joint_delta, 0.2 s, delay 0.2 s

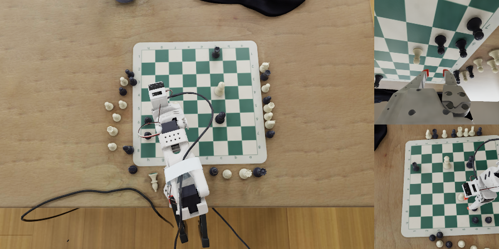R joints -12 -40 60 38 -269, 184 45 62, 52 11 -85, -18 98 2, 23. Camera 1 0 715, 20 -2 -98, -7 -100 1

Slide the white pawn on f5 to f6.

R556573423537499501
